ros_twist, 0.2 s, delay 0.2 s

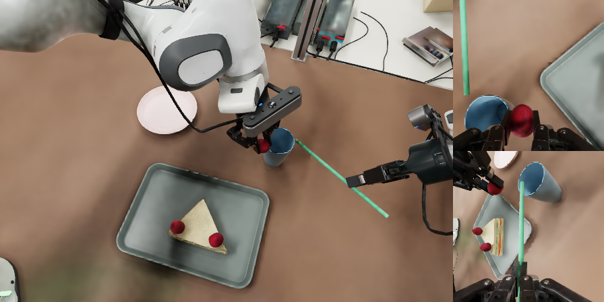R 458 -191 195, -22 66 -72, 53 -54 -65, 4. L 496 16 165, -13 -32 -94, -81 59 -9, 29. Camera 159 -18 754, 44 16 -88, 34 -94 0

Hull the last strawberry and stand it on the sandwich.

right_twist: {linear: {x: 0.000, y: 0.002, z: 0.000}, angular: {x: 0.00, y: 0.00, z: 0.00}}
right_gripper: {position: 0.000}
left_twist: {linear: {x: -0.176, y: 0.089, z: -0.048}, angular: {x: -0.81, y: 0.85, z: -0.37}}
left_gripper: {position: 0.000}
